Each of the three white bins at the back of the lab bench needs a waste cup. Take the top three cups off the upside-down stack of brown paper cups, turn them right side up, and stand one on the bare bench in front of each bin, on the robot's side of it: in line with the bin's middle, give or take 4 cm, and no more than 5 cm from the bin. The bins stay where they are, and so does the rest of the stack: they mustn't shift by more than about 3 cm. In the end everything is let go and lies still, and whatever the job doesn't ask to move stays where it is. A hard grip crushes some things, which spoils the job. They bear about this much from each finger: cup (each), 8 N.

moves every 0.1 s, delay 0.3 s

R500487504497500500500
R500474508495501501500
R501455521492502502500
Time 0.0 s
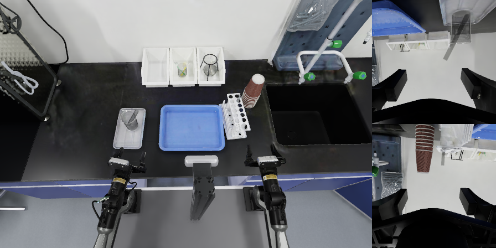C562 R576715336498514599400509496086 L438720333518523596402497519086

R502442531492502502500
R503442544491503502500
R504447552491503502500
R504461551492503502500
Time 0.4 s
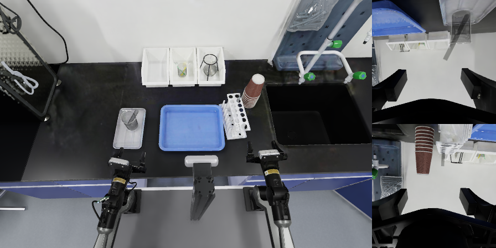C562 R576706341498525597400507496086 L438720333518523596402497519086

R505471547493502501500
R505477543494502501500
R505481530497501499500
R504483530498501500500
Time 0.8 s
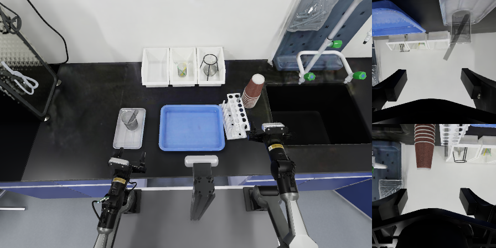C562 R576693359500538593400503499086 L438720333518523596402497519086

R505486534497501500500
R505483540497501500500
R504484529
R505487529499501500500
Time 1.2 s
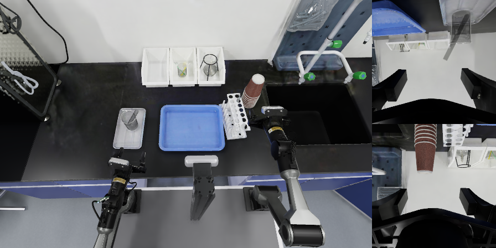C562 R577693370501545589400502500086 L438720333518523596402497519086

R506489533499502500500
R507490539499502500500
R505487528
R506489527500501500500
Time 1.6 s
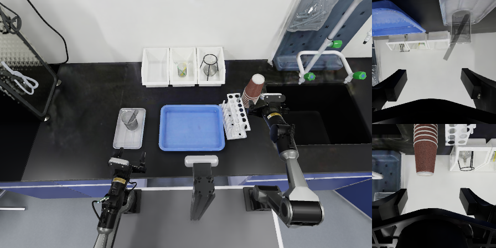C562 R578694383501551586400501501086 L438720333518523596402497519086

R507490530500501499500
R508492535500501500500
R506489524
R506488522501501499500
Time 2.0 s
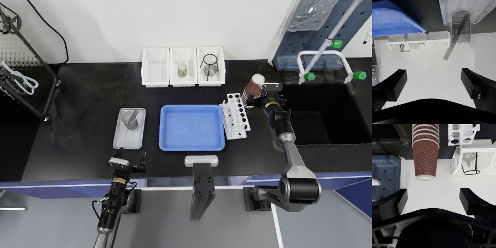C562 R579697393502556583400500503086 L438720333518523596402497519086

R505487521502501499500
R506487521502501500500
R505486517
R505482514503500499500
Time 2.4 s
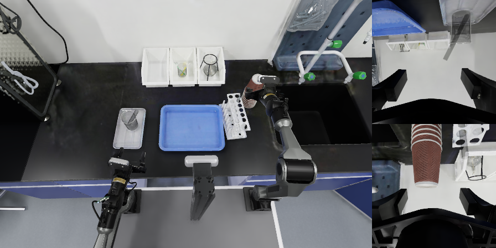C562 R581703405503561579400499504086 L438720333518523596402497519086

R503476507504500499500
R503474505505500499500
R503474503505500499500
R503475504505500499500
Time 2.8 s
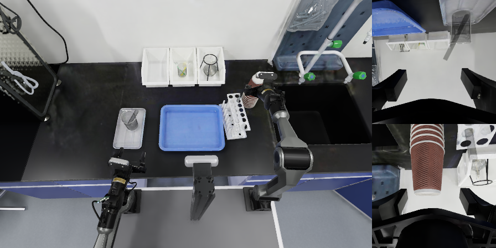C562 R582707410503563577400499505086 L438720333518523596402497519086

R503474503505500499500
R503473503505500499500
R503473503505500499500
R503472502506500499500
